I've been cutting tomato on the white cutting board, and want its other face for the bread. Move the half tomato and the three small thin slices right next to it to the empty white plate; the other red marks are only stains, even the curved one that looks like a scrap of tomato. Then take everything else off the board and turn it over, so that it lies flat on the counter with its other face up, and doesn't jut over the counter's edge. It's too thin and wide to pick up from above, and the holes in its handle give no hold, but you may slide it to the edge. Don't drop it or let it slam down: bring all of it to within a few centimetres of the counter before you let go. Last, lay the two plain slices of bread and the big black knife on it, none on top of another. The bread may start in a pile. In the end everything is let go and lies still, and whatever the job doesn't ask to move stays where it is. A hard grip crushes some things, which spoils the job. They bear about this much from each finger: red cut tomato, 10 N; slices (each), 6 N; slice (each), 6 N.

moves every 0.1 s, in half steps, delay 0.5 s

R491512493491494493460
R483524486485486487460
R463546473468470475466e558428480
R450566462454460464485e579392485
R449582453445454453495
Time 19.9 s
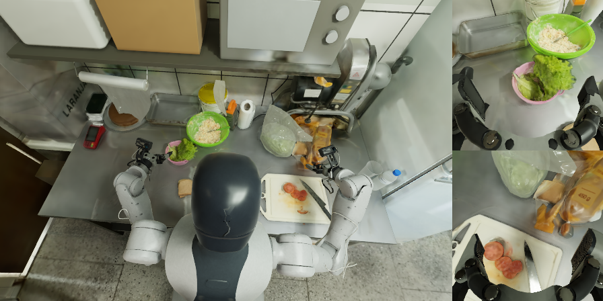C559 R616734379475559577595499531121e609740270 L420728396533526591594501465121e423757279

R447584449441452451500
R449576451443452453500e538386567
R452574454445452453500e526374586
R464578457452458458500e512392587
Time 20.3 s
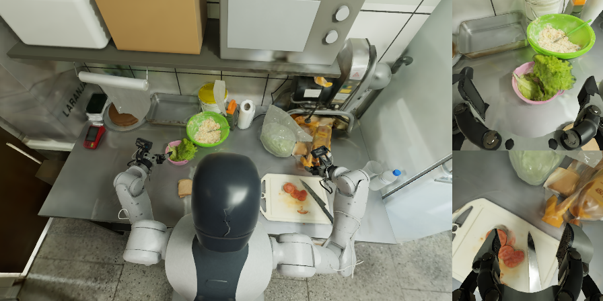C559 R610740376472573563589494546078e615733270 L420728396533526591594501465121e423757279

R472590454452460458500e500408590
R488582461463470465500e497428571
R501568470473480472500e497446553
R510542481484488481500e497464530
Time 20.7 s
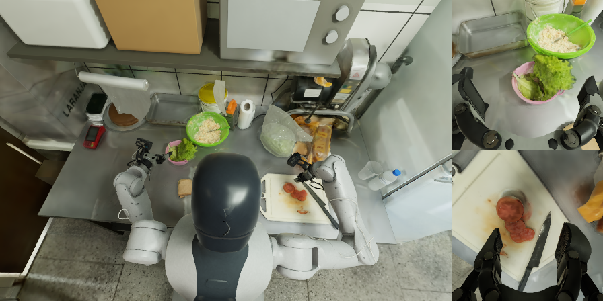C559 R598756367482595525568493573075e624714277 L420728396533526591594501465121e423757279

R510512497495496492500
R502498504
hold
hold
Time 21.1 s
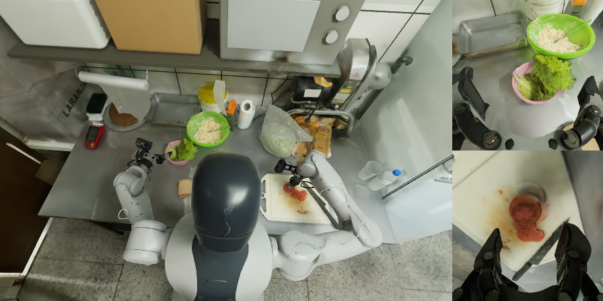C559 R592768362494600504554499584075e625704287 L420728396533526591594501465121e423757279

hold
R498508500
R496516498
R495534494
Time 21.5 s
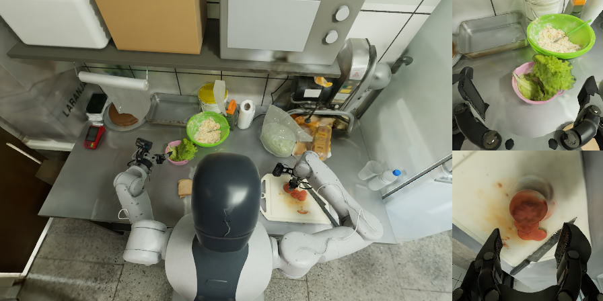C559 R593771361500600500551500586075e625700290 L420728396533526591594501465121e423757279

R495548492
R497554492
R497550494
R498536496e499494508
R500522496e499490508
R502506502500500498485
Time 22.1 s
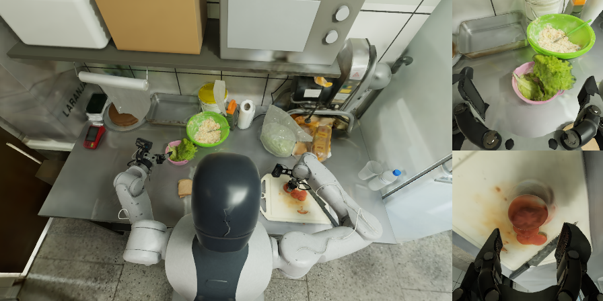C559 R593775361500600501551499586075e625701290 L420728396533526591594501465121e423757279

R500500504502500500485
R500500502500500500491
hold
hold
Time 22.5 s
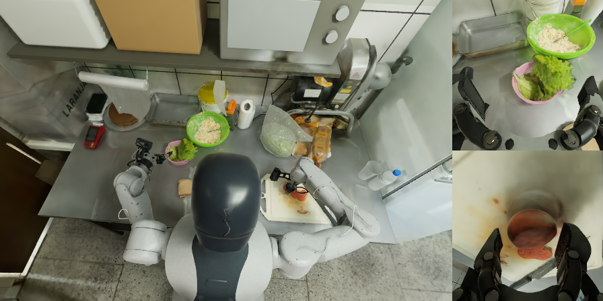C559 R592783360500600500551500586075e624702291 L420728396533526591594501465121e423757279

hold
hold
R500486500
R500472500
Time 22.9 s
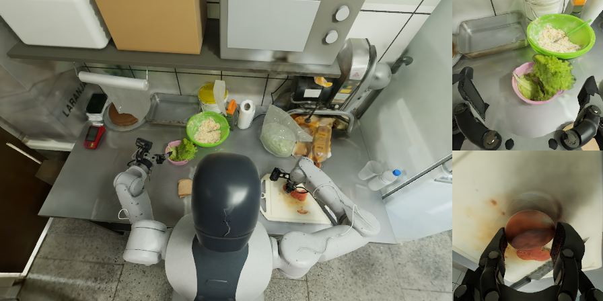C559 R592784361500600500551500586062e624701291 L420728396533526591594501465121e423757279

R500462502
R502462504
R500476504
R500490502
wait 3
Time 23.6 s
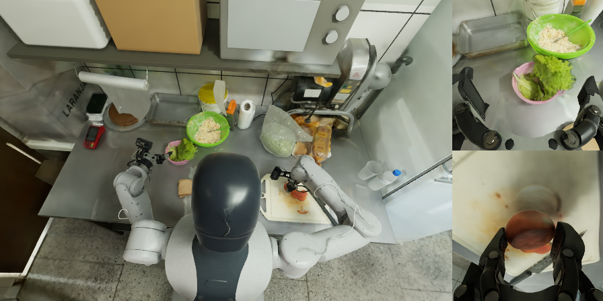C559 R592779360500600499551501586062e625700291 L420728396533526591594501465121e423757279

R482494502
R464492503
R422486507502500500500
R392482508
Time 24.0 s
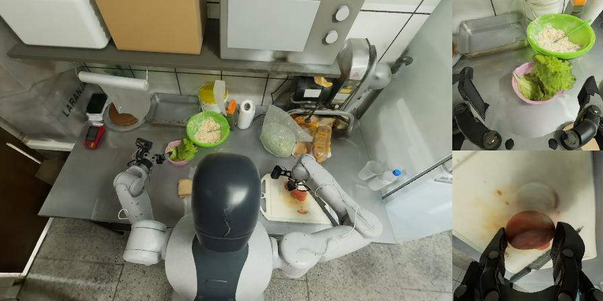C559 R592777360500600500551500586062e625700291 L420728396533526591594501465121e423757279

R366482508500498502500
R362486509
R360492507500498502500e448492585
R360496507502500502500e438486588
R364500509
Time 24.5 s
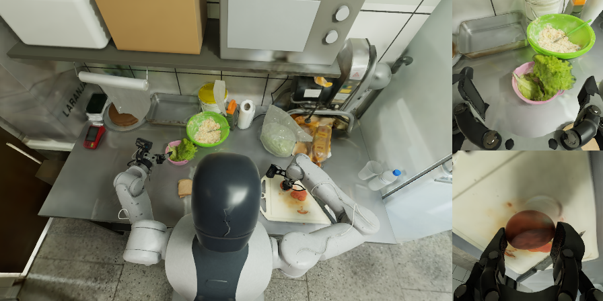C559 R583775361501600500553500585062e623700296 L420728396533526591594501465121e423757279

R362506509
R362514505498498500500
R362520503498500500500
R372530502e395498564
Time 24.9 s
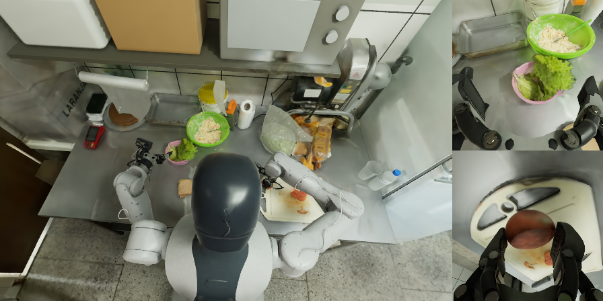C559 R556773362500600500555500583061e614701311 L420728396533526591594501465121e423757279

R382536501500498500500e398494552
R424540503
R452544500
R482536498
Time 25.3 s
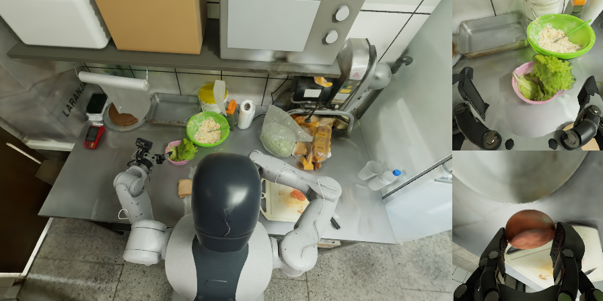C559 R530774364500600500556500583061e598702326 L420728396533526591594501465121e423757279

R494522497e485480507
R498510500500502500509e489468509
R505502506502500498509
R502500504502500498506
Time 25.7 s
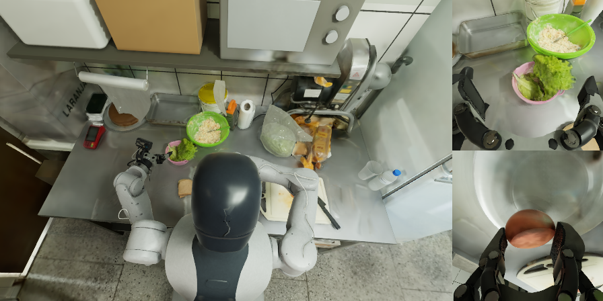C559 R510781365500600501556500583061e582702335 L420728396533526591594501465121e423757279

hold
hold
hold
hold
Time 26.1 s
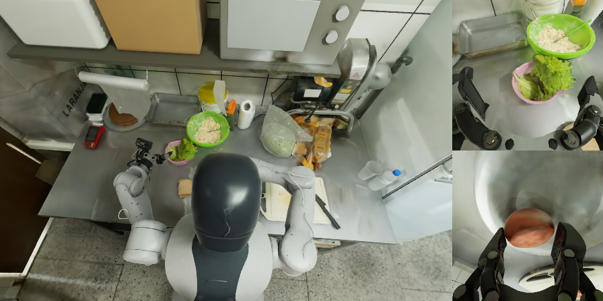C559 R509785364499600500557500582066e579701336 L420728396533526591594501465121e423757279

R500488500
R500474500
R504446500
R512426501e518438498
R548434500500494502500e547432486
R584450498502490500500
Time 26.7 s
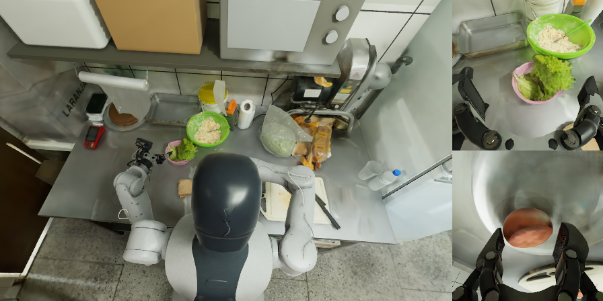C559 R509785365500600500557500582070e579699336 L420728396533526591594501465121e423757279

R620476491500490500500
R633490486500488500500
R643500485500490500500
R641502483500490500500e597482417
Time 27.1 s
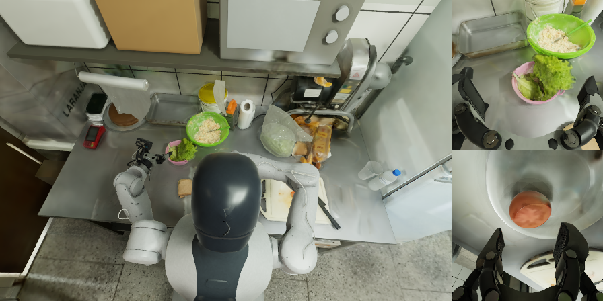C559 R511774363500600499555501583070e582693335 L420728396533526591594501465121e423757279

R643508483500490500500e588488409
R643512485502490500500
R639518483500490502500
R637522479500490502500
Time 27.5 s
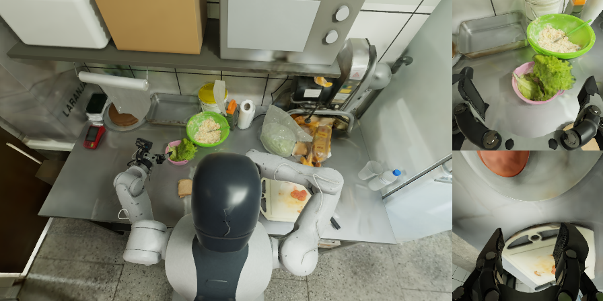C559 R533770361500600500546500589070e599687326 L420728396533526591594501465121e423757279

R639526481500492500500
R637530479498492500500
R623534482500494500500
R611538484500494500500
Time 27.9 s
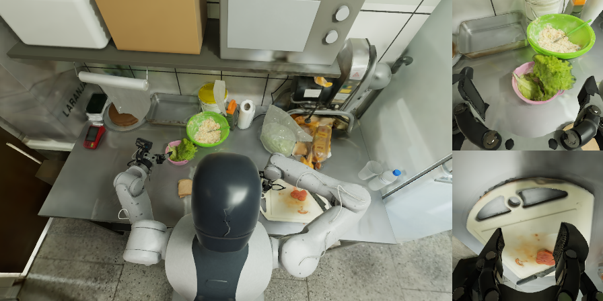C559 R561772359500600500536500593070e616686308 L420728396533526591594501465121e423757279

R571534485
R539528488
R513514493
R505506493
